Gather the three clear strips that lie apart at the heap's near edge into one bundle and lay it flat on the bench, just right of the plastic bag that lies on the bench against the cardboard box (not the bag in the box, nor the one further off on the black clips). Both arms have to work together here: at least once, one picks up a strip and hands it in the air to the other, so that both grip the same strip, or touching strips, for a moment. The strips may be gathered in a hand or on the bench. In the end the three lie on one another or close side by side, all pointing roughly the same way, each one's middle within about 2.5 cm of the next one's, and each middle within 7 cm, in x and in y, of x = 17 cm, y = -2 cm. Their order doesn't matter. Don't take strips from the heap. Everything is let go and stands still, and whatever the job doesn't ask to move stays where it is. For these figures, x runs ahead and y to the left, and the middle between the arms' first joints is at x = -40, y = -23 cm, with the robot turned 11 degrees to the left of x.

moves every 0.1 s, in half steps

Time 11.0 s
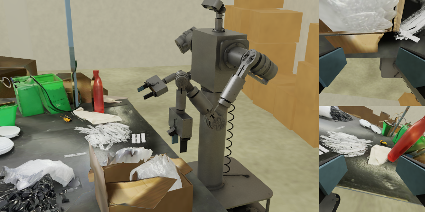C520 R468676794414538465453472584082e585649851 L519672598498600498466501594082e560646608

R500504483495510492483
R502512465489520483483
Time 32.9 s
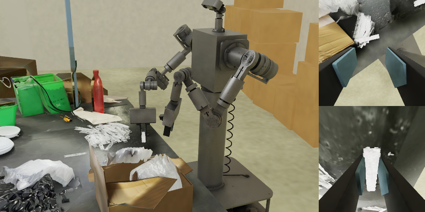C520 R474716727502599483600500509018e488643801 L507673642483598513534493594046e558650622

R500456496500490500482 L450522631508560514500
R498440478498484499490 L447526621506558513500
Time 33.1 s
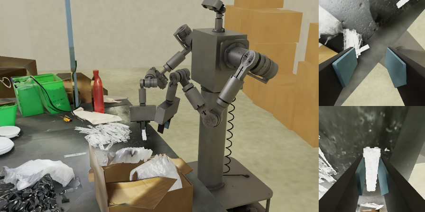C520 R474711727503599484599500513018e487641800 L501676656482596520555492583046e556650625

R495430462498480499490 L442530617506558513500
R494438442499478502490 L442530606506554513500e468472507
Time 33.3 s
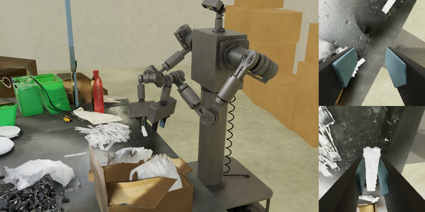C520 R473704722504598483598500521018e485637796 L494680669483595527572493569046e553648627

R491450431499478502490e504462425 L441532596506550513500e464466504
R495464438500482500490e512472432 L445530580504544512500
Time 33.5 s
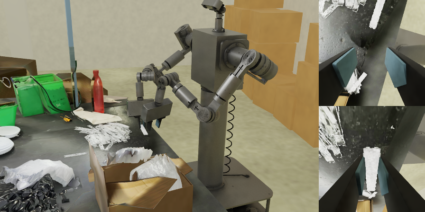C520 R472700715505599484596500529018e485633788 L488683678484593532584496554046e549644628

R498478446500488500490 L449530571505538510500
R498490471500494500490 L458524557504532508500
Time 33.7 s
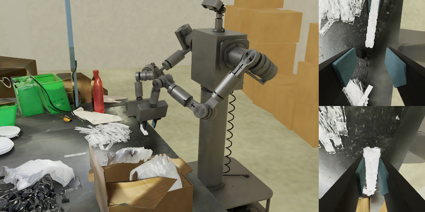C520 R472698710506599484594500533018e486630783 L483687685485592536591498542046e546641631

R501496492 L464522546502526505500
L480510525503514503500e482476504
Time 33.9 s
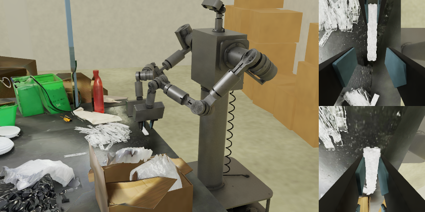C520 R473697709506599484594500533018e486630782 L480688690487591538594500534046e543638633

L496500505e493490491
hold
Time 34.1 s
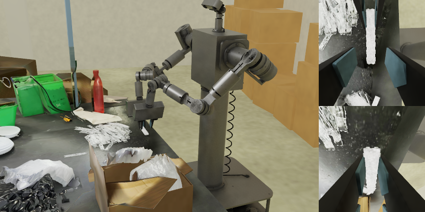C520 R473697709506599484594500533018e486630782 L480688691487591539595500532046e543637633

hold
hold
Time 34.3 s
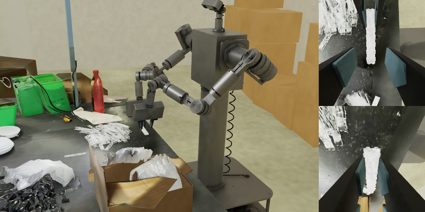C520 R473697709506599484594500533018e486630782 L480688691487591539595500532046e543637633

L498512506500500500491
L496524511500500500491
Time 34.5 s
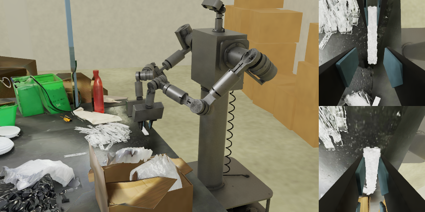C520 R473697709506599484594500533018e486630782 L479689691487591538594500533041e543637633

L494534515
L494538517498502499500
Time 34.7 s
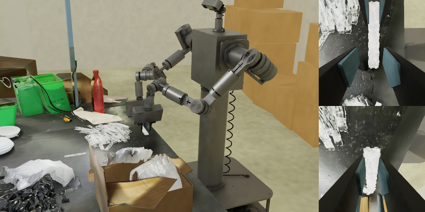C520 R473697709506599484594500533018e486630782 L478694692486591538594500533038e543638635

L494534515
L495528513
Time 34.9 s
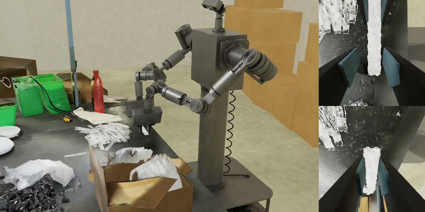C520 R473697709506599484594500533018e486630782 L477697694487592538594500533038e543637637

L497516508500502500462
L501502503500502500462
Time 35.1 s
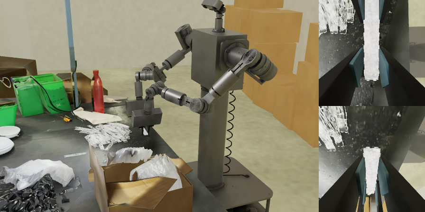C520 R472697709506599484595500532018e486630782 L478699694487592538595500532022e543638638

L500500500500500500478
L500500500500500500482
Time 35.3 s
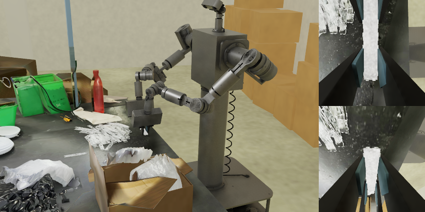C520 R472697710506599484595500533018e486630782 L478699695488592538595500532018e542637638

L500500500500500500482e497496490
L500500500500500500482e497496490
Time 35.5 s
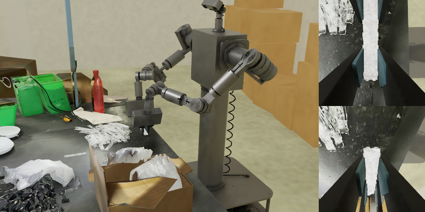C520 R472697710506599484594500533018e486630782 L478699695488592538595499532018e542637637

hold
hold
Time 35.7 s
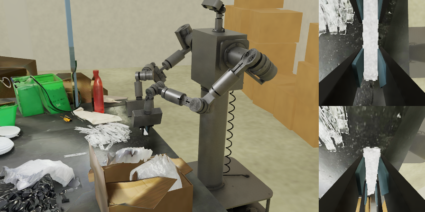C520 R472697710506599484594500533018e486630782 L478699695488592538595499532018e542637637

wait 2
R500500500500500500527
R500500500500500500527
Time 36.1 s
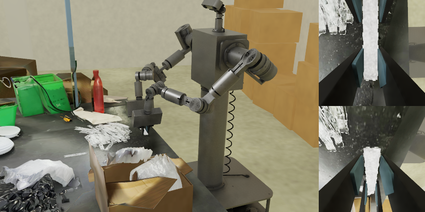C520 R472697710506599484594500533035e486630782 L478699695488592538595499532018e542637637

R500500500500500500519
hold
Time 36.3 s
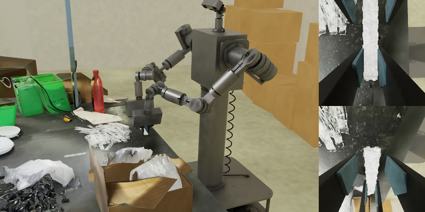C520 R472697710506599484594500533045e486630782 L478699695488592538595499532018e542637637

R497478508 L498500476500488500490
R495456513 L496500452498476499490
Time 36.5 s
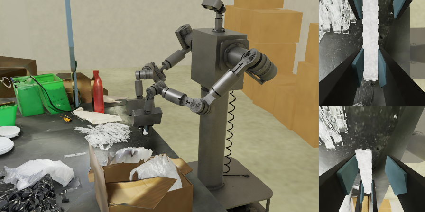C520 R472694710506599484594499534045e485629783 L477698693485592537593501536018e543638635

R485454531 L488504429499466497490
R482460549 L479506411497456497490
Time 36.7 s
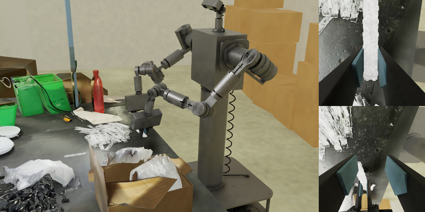C520 R471690714506599484594499534045e483628786 L475698684481592534587500550018e545640631

R479472552e488518545 L465508404497450497490
R479482552e496524541 L451512401497446497490
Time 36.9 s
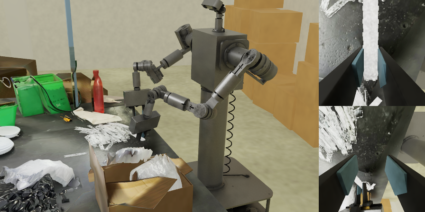C520 R468686720506599484594500533045e481629790 L471700674476593529575499566018e546641628

R492492529 L439520405497446497490
R497498508 L430526412497446497490
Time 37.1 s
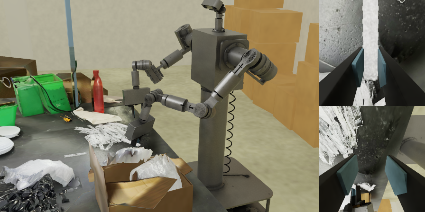C520 R467686723506599484594499533045e481630793 L464703662472594521559499580018e545639628

L435536427497450497490
L443544445497454497490e461450524
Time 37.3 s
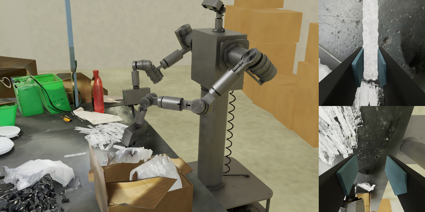C520 R467686723506599484594499533045e481630793 L459706656470594516547500588018e542636629

L465548468497464497490e468456529
Re510512497 L484550479496472499490
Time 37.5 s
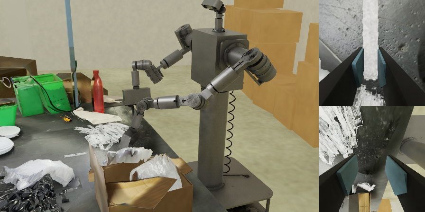C520 R467686723506599484594500533045e481631793 L453712652468594510531500595018e538629634

Re510514495 L493536495500486500490
L499522502
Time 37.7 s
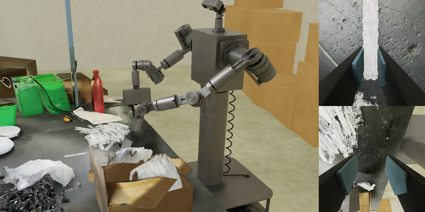C520 R467685722506599484594500533045e482632792 L453716651468594509527501596018e537628637

L500510500
hold
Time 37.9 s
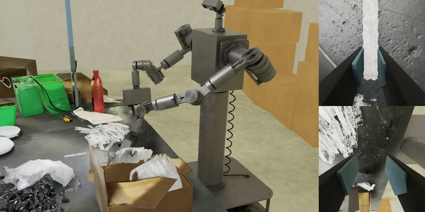C520 R467686722506599484594500533045e482632792 L453716651468594509527501596018e536626638

hold
hold
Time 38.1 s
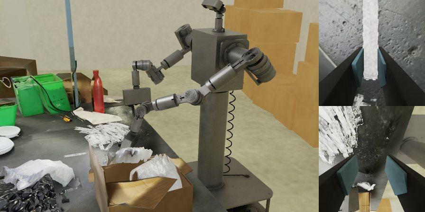C520 R467685722506599484594500533045e482632792 L453716651468594509527501596018e536626638

hold
L500500500500500500516
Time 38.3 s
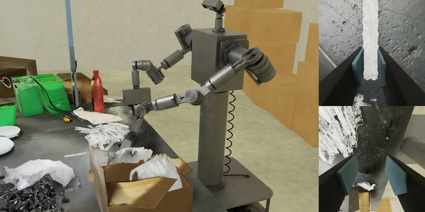C520 R467685722506599484594500533045e482632792 L453716651468594509527501596021e536626638

L500500500498500499516
L500500500500500500510
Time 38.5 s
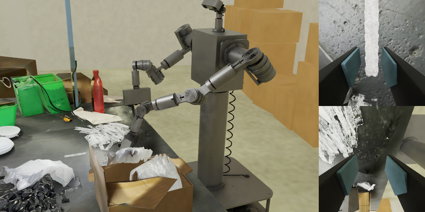C520 R467685722506599484594500533045e482632792 L453716651468594508528501596033e536626638

hold
L503480499
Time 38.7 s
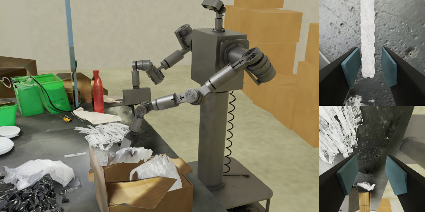C520 R467685722506599484594500533045e482632792 L453715653468594509528500596033e536627637

L505456498
L518444492
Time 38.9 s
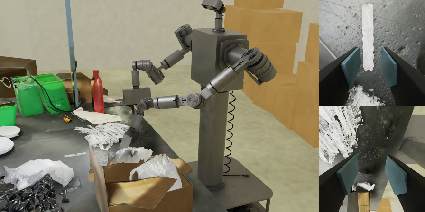C520 R467685722506599484594500533045e482632792 L454710653468594509528500596033e539631632

L531436490e527528431
L536450488e525520437
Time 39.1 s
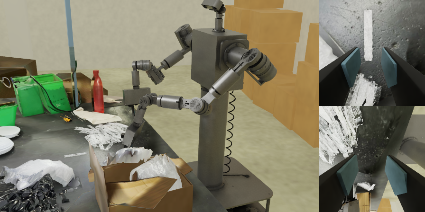C520 R467685722506599484594500533045e482632792 L458703652468594510528499596033e542634626

L536466483
L521484490
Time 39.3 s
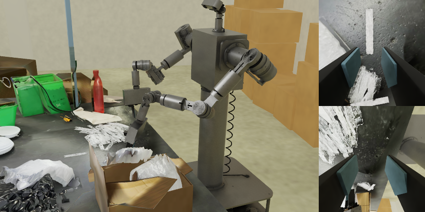C520 R467685722506599484594500533045e482632792 L461700650468594510528500596033e544636622

L505498498
hold
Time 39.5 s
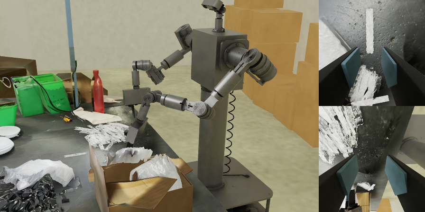C520 R467685722506599484594500533045e482632792 L461700650468594509528500596033e544636621

hold
hold
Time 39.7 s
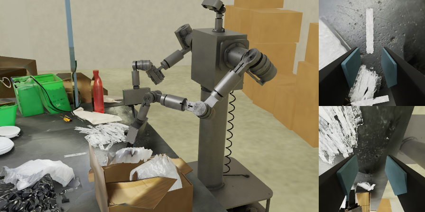C520 R467685722506599484594500533045e482632792 L461700650468594509528500596033e544636621

hold
hold
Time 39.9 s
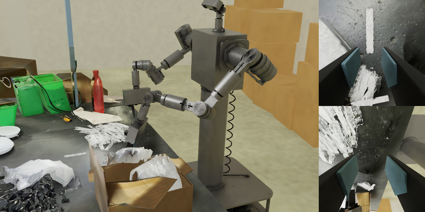C520 R467685722506599484594500533045e482632792 L461700650468594509528500596033e544636621

hold
hold
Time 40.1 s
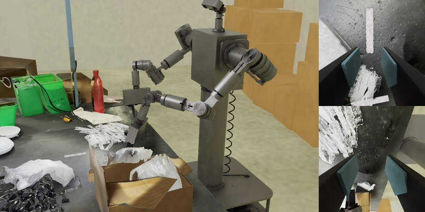C520 R467685722506599484594500533045e482632792 L461700650468594509528500596033e544636621

hold
hold
